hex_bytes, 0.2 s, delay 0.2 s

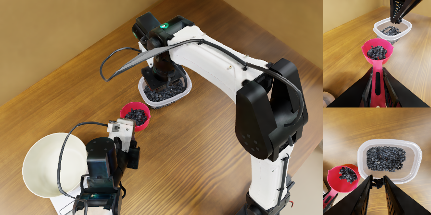R -4 629 368, -9 99 12, 88 2 48, 20. L -94 661 226, 17 56 81, 98 0 -20, 19. Camera 745, 0 90 43, 100 0 0

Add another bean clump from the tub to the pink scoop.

7DA7297E88697EE7C7CB7800800800800800800FFF
